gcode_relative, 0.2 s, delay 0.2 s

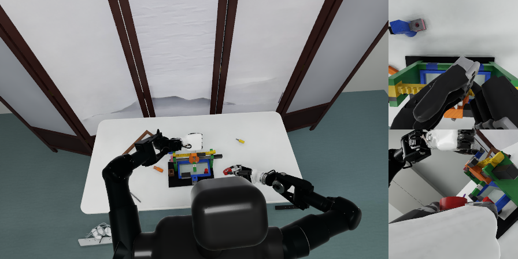R 362 -135 146, 13 99 8, 68 -4 -73, 42, tips -18 134 188, -13 186 188, -25 143 149, -46 148 144, -68 151 138. L 501 30 154, 18 7 -98, 5 -100 -6, 15, tips 45 121 189, 45 178 194, 49 130 149, 69 134 140, 89 138 129. Camera -104 41 1182, 57 -2 -82, -4 -100 -1

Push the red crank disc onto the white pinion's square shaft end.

T1 G91 G1 X6.6 Y21.2 Z-9.1 A1.6 B9.4 C-6.9 S0.0
T2 G91 G1 X0.0 Y0.0 Z0.0 A0.0 B0.0 C0.0 S0.0
